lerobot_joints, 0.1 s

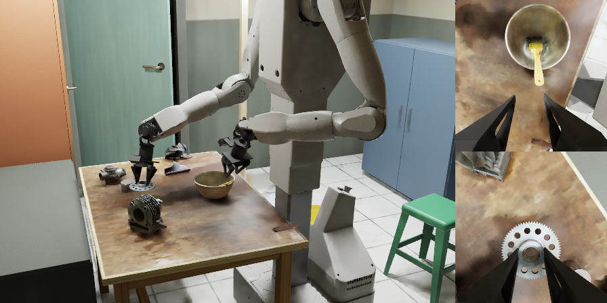R joints -14 -9 11 60 37 -30 52, 611 -179 86, 25 30 -92, 77 -64 0, 42. L joints -8 30 -42 -107 -29 46 47, 306 25 151, 11 -36 -93, -97 -24 -2, 51. Torso joints -107. Base. Camera 1047 1622 883, -39 -86 -34, -91 41 0
{"right_j1.pos": -14.5, "right_j2.pos": -9.5, "right_j3.pos": 11.0, "right_j4.pos": 60.2, "right_j5.pos": 37.2, "right_j6.pos": -30.3, "right_j7.pos": 51.9, "right_grip.pos": 47, "left_j1.pos": -7.7, "left_j2.pos": 30.0, "left_j3.pos": -41.7, "left_j4.pos": -107.0, "left_j5.pos": -28.7, "left_j6.pos": 46.2, "left_j7.pos": 46.9, "left_grip.pos": 57, "t1.pos": -107.1, "forward.pos": 0.0, "left.pos": 0.0, "turn_left.pos": 0.0}

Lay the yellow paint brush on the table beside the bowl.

{"right_j1.pos": -14.5, "right_j2.pos": -9.5, "right_j3.pos": 11.0, "right_j4.pos": 60.2, "right_j5.pos": 37.2, "right_j6.pos": -30.3, "right_j7.pos": 51.9, "right_grip.pos": 0, "left_j1.pos": -8.1, "left_j2.pos": 29.1, "left_j3.pos": -42.0, "left_j4.pos": -106.4, "left_j5.pos": -28.8, "left_j6.pos": 45.7, "left_j7.pos": 46.9, "left_grip.pos": 57, "t1.pos": -107.1, "forward.pos": 0.0, "left.pos": 0.0, "turn_left.pos": 0.0}
